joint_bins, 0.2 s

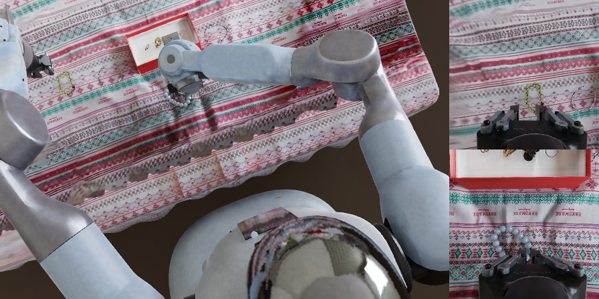R joints 4 81 -66 63 144 -27 65, 492 25 23, 5 1 -100, 0 -100 -1, 8. L joints -40 -72 141 -49 -147 42 14, 635 344 126, 11 -1 -99, -14 -99 -1, 27. Camera 125 58 1307, 14 -5 -99, -36 -93 0

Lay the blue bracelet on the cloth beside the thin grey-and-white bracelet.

129 127 129 130 131 128 131 0 128 128 128 128 128 128 128 70
